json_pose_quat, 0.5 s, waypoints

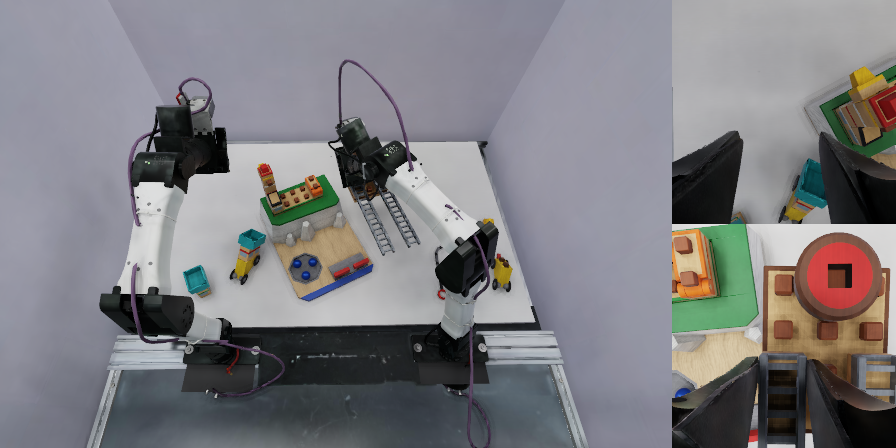R 397 -47 244, 66 17 -73, 30 -95 4, 31. L 382 296 329, 80 -2 -60, -2 -100 0, 56. Camera -173 14 950, 51 -2 -86, -1 -100 1
{"right": {"position": [0.397, -0.047, 0.244], "rotation": [0.036, -0.918, -0.149, -0.365], "gripper": 0.031}, "left": {"position": [0.382, 0.296, 0.329], "rotation": [0.008, 0.893, -0.010, 0.449], "gripper": 0.056}}

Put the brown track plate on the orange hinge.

{"right": {"position": [0.406, 0.044, 0.271], "rotation": [0.081, -0.881, -0.176, -0.431], "gripper": 0.017}, "left": {"position": [0.382, 0.296, 0.330], "rotation": [0.005, 0.892, -0.010, 0.451]}}
